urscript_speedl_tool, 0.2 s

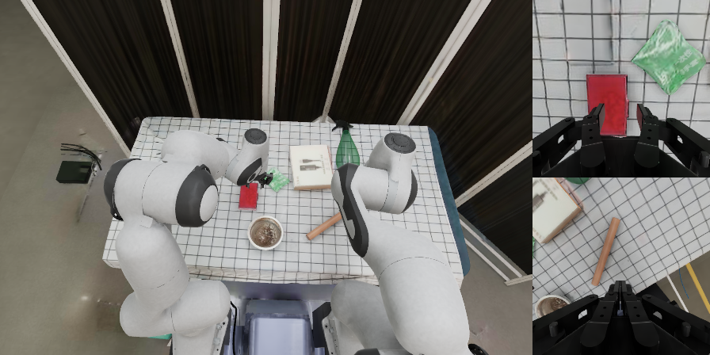R 308 877 402, 1 100 0, 81 -1 -59, 1. L -29 1071 571, -2 100 2, 100 3 -5, 42. Camera 1150, 1 87 49, 100 -1 0

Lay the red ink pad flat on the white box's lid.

speedl(in_tool([0.000, 0.000, 0.000, 0.00, 0.00, 0.00]), a=5) # right
rq_move(254) # right
speedl(in_tool([-0.019, -0.043, 0.050, -0.01, -0.04, -0.03]), a=5) # left
rq_move(7) # left
